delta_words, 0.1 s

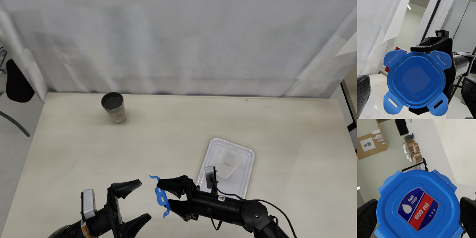R -27 664 134, -93 25 27, 15 92 -36, 87. L -95 657 118, 87 -21 44, 33 -40 -86, 99. Camera 992, 0 88 47, 100 -1 0

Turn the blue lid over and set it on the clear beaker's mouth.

R right 11 down 10 away 1 tipaway 5 ccw 1 tipright 6 close 7 L left 14 down 3 near 10 cw 1 open 1
